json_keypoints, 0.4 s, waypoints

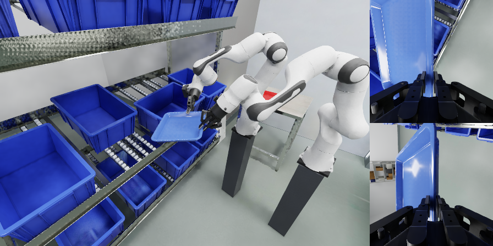R 465 -432 298, 77 39 -50, -45 -22 -87, 11. L 555 -236 323, 37 -45 -81, -44 68 -58, 12. Camera 1141 234 850, -58 -60 -56, -72 70 0
{"right": {"points": [372.5, -478.6, 358.1, 472.4, -428.8, 311.4, 458.5, -435.4, 284.9]}, "left": {"points": [510.7, -182.6, 420.7, 548.1, -224.9, 313.6, 562.5, -247.1, 332.3]}}

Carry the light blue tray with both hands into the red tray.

{"right": {"points": [204.4, -511.5, 377.1, 308.1, -478.6, 325.5, 298.5, -481.6, 308.2]}, "left": {"points": [386.3, -238.9, 437.6, 419.2, -291.0, 334.2, 425.9, -305.9, 345.8]}}
